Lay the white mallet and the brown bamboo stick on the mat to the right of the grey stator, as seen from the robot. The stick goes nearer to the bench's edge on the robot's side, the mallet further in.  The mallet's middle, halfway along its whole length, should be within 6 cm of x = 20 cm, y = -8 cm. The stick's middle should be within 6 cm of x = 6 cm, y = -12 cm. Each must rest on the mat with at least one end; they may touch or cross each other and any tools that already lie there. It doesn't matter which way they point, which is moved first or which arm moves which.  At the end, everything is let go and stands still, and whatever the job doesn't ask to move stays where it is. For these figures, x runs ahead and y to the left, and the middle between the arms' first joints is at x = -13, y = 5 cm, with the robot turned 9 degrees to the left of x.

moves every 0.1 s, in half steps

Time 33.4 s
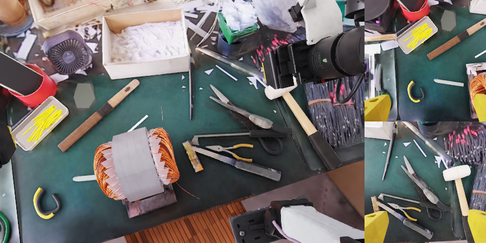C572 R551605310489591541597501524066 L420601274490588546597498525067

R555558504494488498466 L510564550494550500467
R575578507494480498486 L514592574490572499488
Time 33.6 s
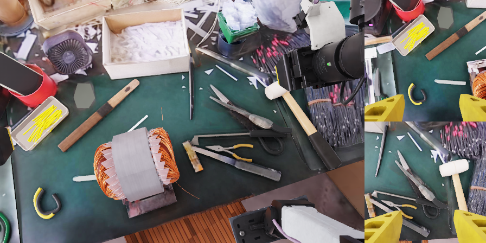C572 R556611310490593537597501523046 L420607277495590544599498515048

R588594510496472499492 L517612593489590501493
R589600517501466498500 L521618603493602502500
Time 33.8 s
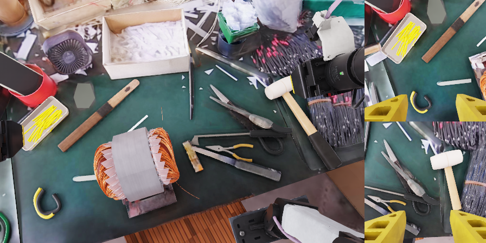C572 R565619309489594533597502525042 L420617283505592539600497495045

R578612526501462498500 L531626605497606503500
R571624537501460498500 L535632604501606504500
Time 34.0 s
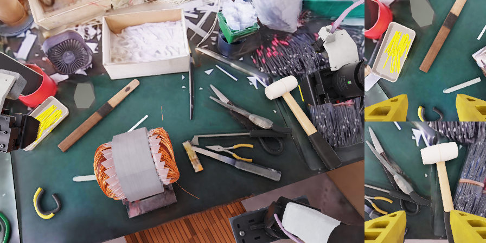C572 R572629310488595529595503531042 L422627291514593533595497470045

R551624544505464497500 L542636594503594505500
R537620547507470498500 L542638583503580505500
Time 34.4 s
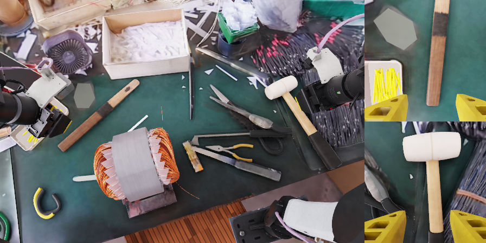C572 R578649314485596524591504541042 L427650303522595524578498437045

R498552541513490499500 L529570530507522498500
R494536531510494501500 L523548523507512498500
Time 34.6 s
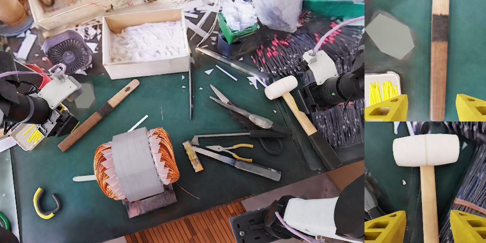C572 R579654316486595526591502542042 L429655305522594524575500433045

R493518521508494502500 L517528513503506497500
R490510514505496503500 L515516506502504494500
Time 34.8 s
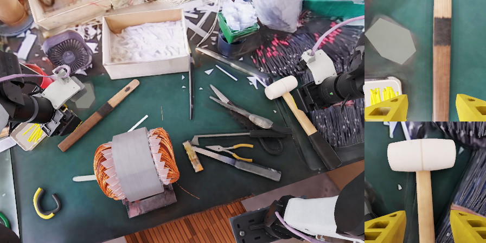C572 R579654318487595529590500543042 L429656306522594526574502433045

R488506505501496504500 L512510501500504494500
R487506501499496504500 L514512495496502493500
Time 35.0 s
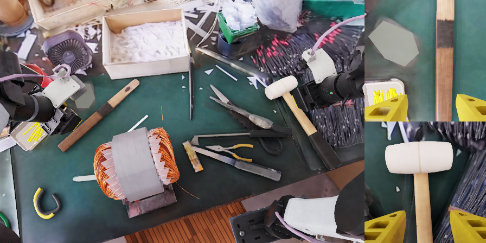C572 R579654319487595529590499543042 L429656307522594528574503433045

R486506498498496506500 L514512493496502493500
R488506499498496506500 L515512491494502492500
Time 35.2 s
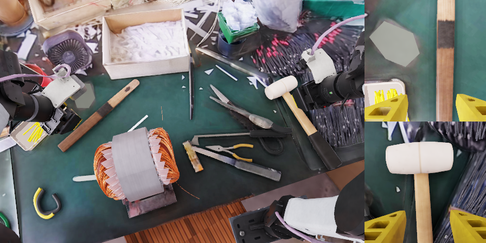C572 R579654319487595530590499543042 L429656307521594528574503432045

R488506499498496506500 L515512491494502492500
R488506499498496506500 L515512489494502492500
R488506499498496506500 L515512489494502492500
R488506499498496506500 L515512489494502492500
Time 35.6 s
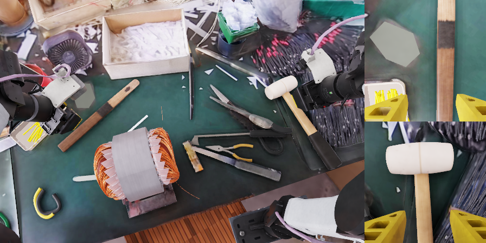C572 R579655319486595529590500543042 L429656307521594528574503432045

R488506497498496506500 L515512489494502492500
R490504497 L515512489494502492500
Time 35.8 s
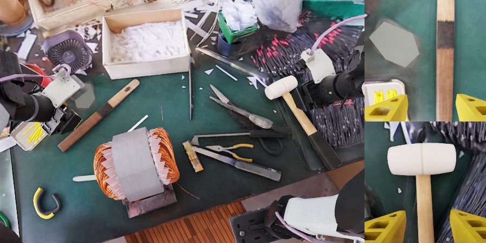C572 R578655319485594529590501544042 L429656307522594528574503432045

R493502496 L513512491494502492500
R495502497 L510510492493502494500
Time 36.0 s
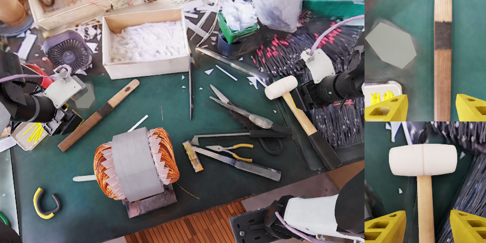C572 R578655319485594529590501544042 L430657307524593527573501432045

R495502497 L508506494
R495502497 L505502495
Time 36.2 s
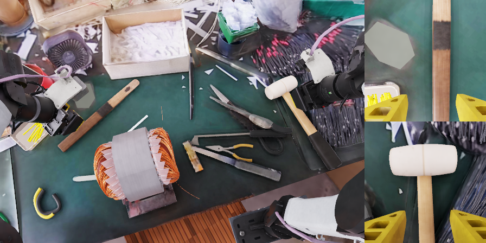C572 R578655319484594530590501544042 L430658307524593526573500432045

R497504497 L503498497
R497504497 L503498497
R497502497 L503498497
R497502497 L503498497
R497502497 L503498497
R497502497 L503498497
R497502497 L503498497
R497502497 L503498497
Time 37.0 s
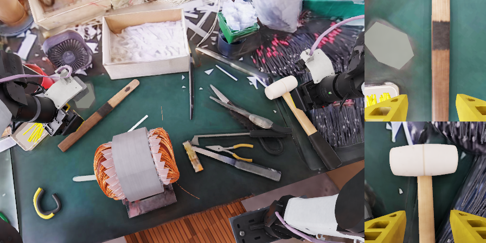C572 R578655319484594529590501544042 L430658307524593526573499432045

R497502497
R497502497
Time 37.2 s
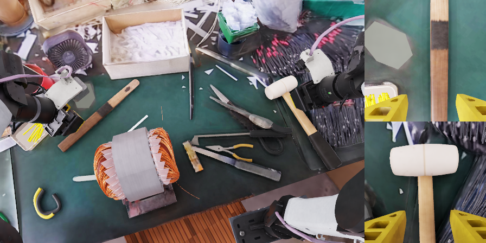C572 R578655319484594529590501545042 L430658306525594525573499432045

R497500497
hold
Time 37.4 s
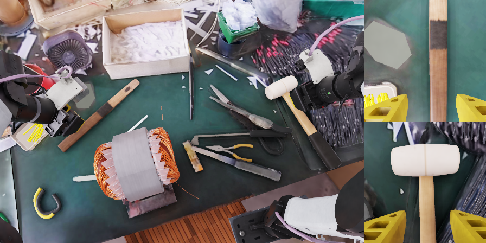C572 R578655319484594529589502545042 L431658306525594525573499432045

hold
L499498504
L499498504
R498524499 L506522500
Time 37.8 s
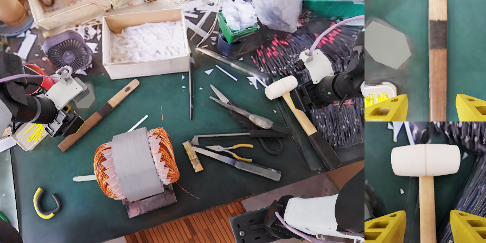C572 R578656319484594529589502545042 L431658306525594525573498432045

R498546501498498499500 L511544497
R499544504 L512544495
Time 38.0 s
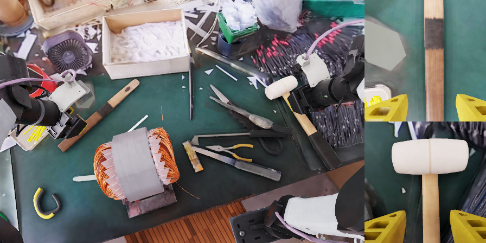C572 R577660317483595526589504545042 L432661305526594523572497431045

R501542513 L508544500
R506534518507498496500 L504540507506498502500
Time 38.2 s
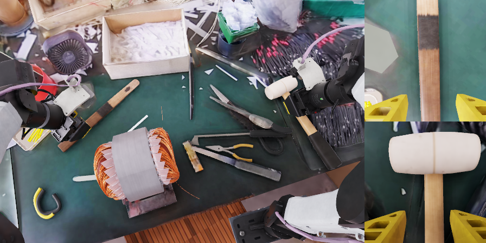C572 R576663317482595525589505546042 L433664304526594523572497430045

R506534518507498496500 L505542505506496502500
R506532516507498496500 L505540503
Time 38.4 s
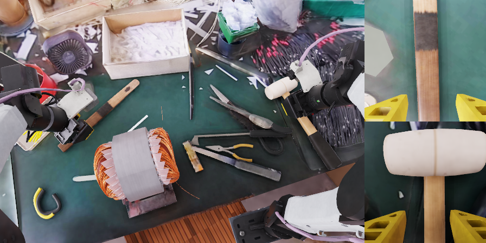C572 R576666318482595526589504546042 L434667303526594523572497430045

R506524518507498496500 L502532509
R506518518507498496500 L499526512
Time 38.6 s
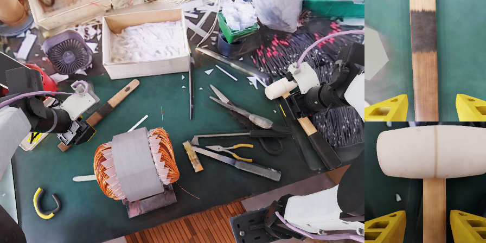C572 R576668318482595526588504547042 L434669304526594524572498430045

R504516517505500497500 L497524512
R504516516 L500526508
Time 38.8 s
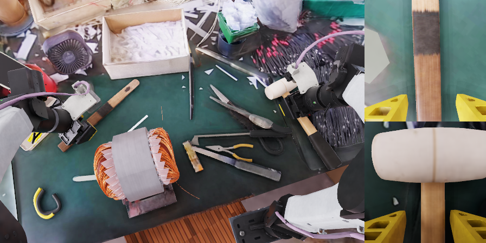C572 R576669319482595527588503547042 L434671304526593525572499430045

R503518513 L500526506
R503518511 L501526504
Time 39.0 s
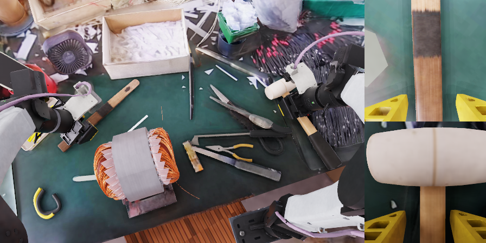C572 R576671319482595526588503547042 L435672305526593525572499430045

R504512509 L499520504
R506506510 L497514503
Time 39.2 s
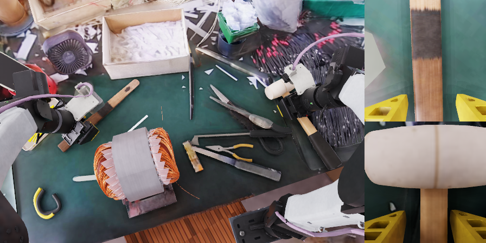C572 R576672319482595526588503548042 L435673305526593525572499430045

R506500510 L497508503
R506500508 L498508501
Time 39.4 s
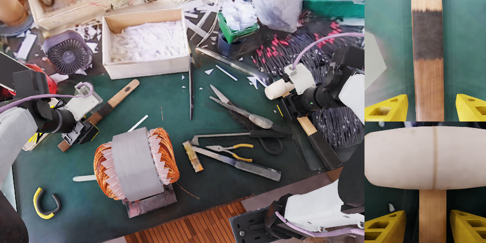C572 R576672320482595527588503548042 L435673305526593525572499430045

R504500507 L498508499
R505500505 L498508499
R505500505 L498508499
R505500505 L496508499
R505500505 L496508499
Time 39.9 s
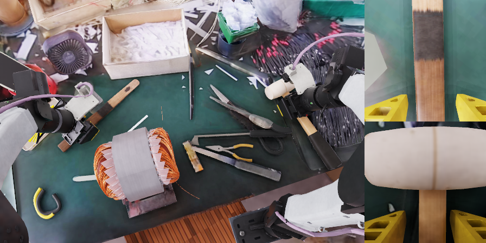C572 R576672320482595527588503548042 L435673305526593525572499431045

R505500505 L496508499
R505500505 L496506499
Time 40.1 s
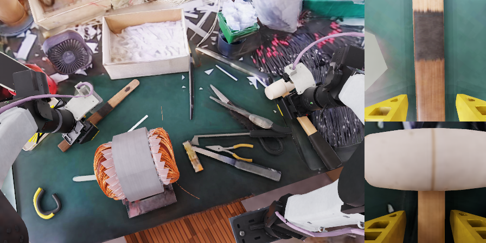C572 R576672320483595527588502548042 L435673305526593526572499431045

R503500503 L498508499
R503502503 L499506498
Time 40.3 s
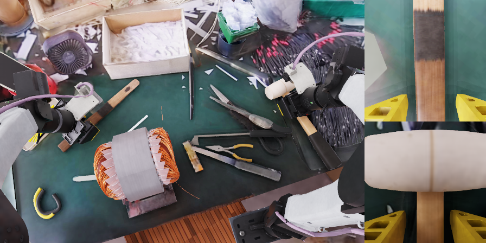C572 R576672320483594528588502548042 L435674305526593525572499431045

L499504498
L497504497
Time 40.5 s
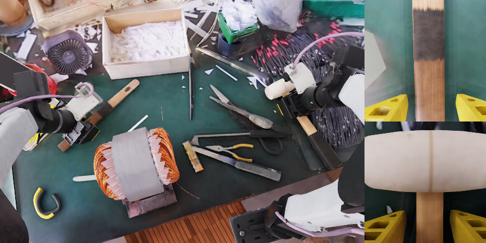C572 R576672320483594528588502547042 L435674305526593525572499431045

L498502499
hold
L496502499
hold
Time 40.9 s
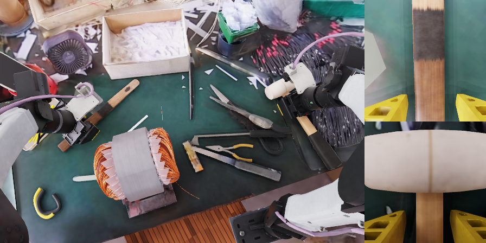C572 R576672320483594528588502547042 L435674305526593525573499431045

L496502499
hold
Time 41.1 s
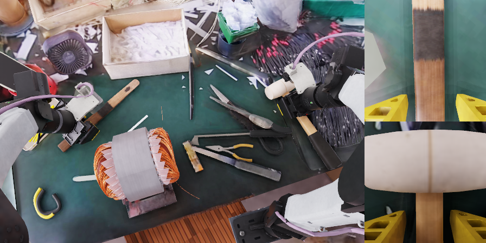C572 R576672320483594528588502547042 L435674305526593525573499431045

L498502499
hold
R502498501501500498460 L498502499499500502460
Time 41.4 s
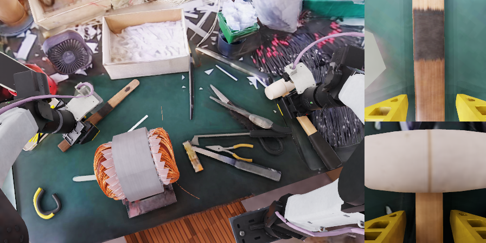C572 R576672320483595528588502547032 L435674305526593525573499431035

R502498501501500498460 L498502499499500502460
R500498500500500500478 L498502499499500502475
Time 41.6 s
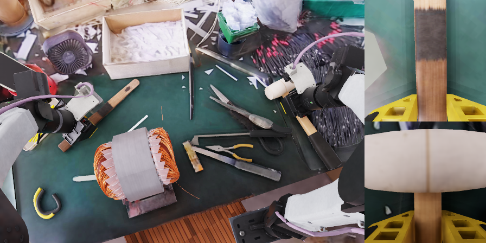C572 R576672320483595528588502547022 L435674306525593526573499431025

R500498500500500500478 L499502498498500501475
R500498500500500500478 L499502498498500501475
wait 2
R500480500 L498494499
R500462500 L498486499
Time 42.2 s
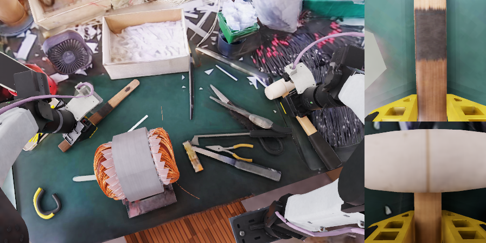C572 R576672320483595527588502547022 L435674305525593525573499431025

R494414500502498501490 L496468501
R486366505 L495450503
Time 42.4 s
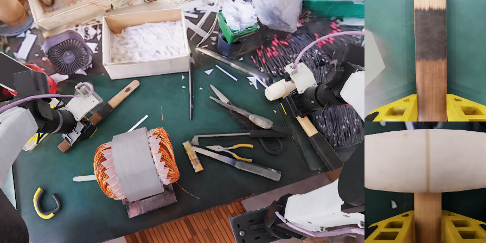C572 R576669319482595524588505547022 L435674305526594524573497431025

R444350510509490498490 L494424509
R400356505509484498490 L493402513
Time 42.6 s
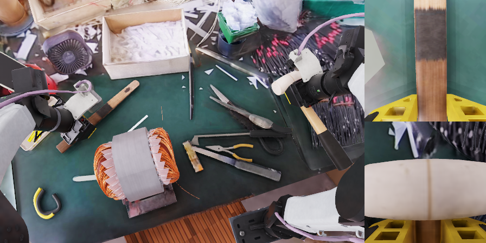C572 R572657323484594529587500550021 L435671305526594521573496432025

R357410488500480500490 L493378513508500502490
R333454483495478503490 L492364508508500502490
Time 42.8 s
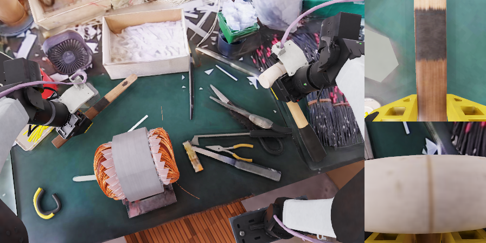C572 R559651322481595526582501558021 L434664307526594523573497431025

R336478486495482503490 L496358499508500502490
R342480494499486502490 L500360494
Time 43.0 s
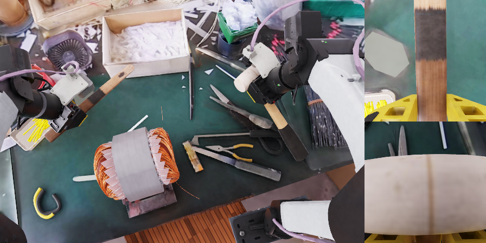C572 R544651320478595521576503565021 L434654308525594525573498431025

R346478504506488502490 L504364485502502501490
R346478512508488500490 L505364481
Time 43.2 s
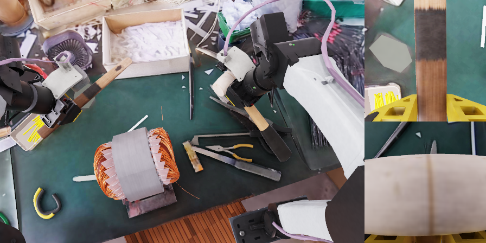C572 R531651318477596518571504570021 L434646308525594524573498431025

R349488523510488503490 L506368477502504501490
R355498526510490503490 L508372475
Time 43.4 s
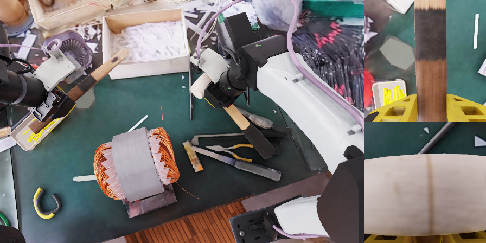C572 R518652318477596516567504574021 L434637308525594525573499431025

R385528528512494503490 L509382473
R412552527511496505490 L511390474
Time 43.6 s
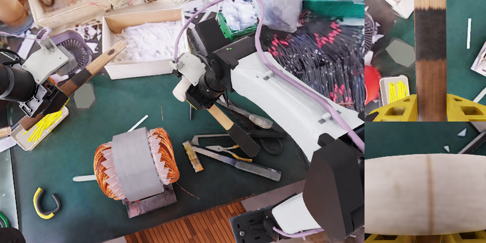C572 R509656317478597514563503577021 L434628308525593526573500431025

R449564528511502505490 L516414471498506499490
R458570533513504512490 L520434470496508499490
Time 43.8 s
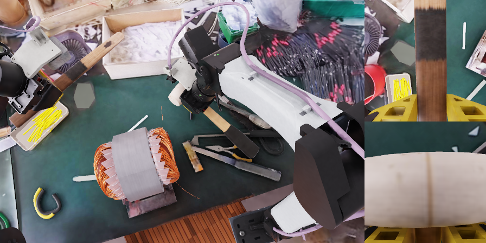C572 R507662318480597514563502577022 L435620306525593527572501431025

R469564531513504514490 L524474471494508498490
R475554526513502514490 L523500475494506498490
